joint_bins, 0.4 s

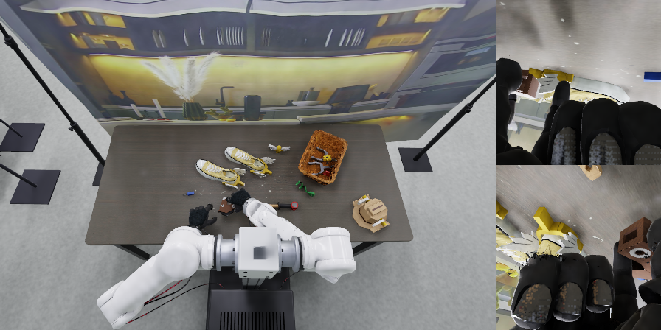R joints -92 -72 39 -110 -94 3 35, 294 86 74, -18 35 -92, -92 -40 3, 24, tips 4 -139 202, 5 -168 194, 2 -128 109, 15 -127 98, 24 -125 89. L joints 138 -42 -71 -116 47 18 29, 256 193 68, 26 -69 -67, 94 35 1, 39, tips -21 135 194, -12 179 190, -18 123 105, -6 123 92, 0 126 80. Camera -151 42 1347, 47 -2 -88, 0 -100 2

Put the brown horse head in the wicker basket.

131 142 143 107 141 118 141 0 128 128 128 128 128 128 128 128 128 128 128 128 128 128 128 128 128 128 128 128 128 128 120 128 128 128 128 128 128 128 128 128 128 128 128 128 128 128
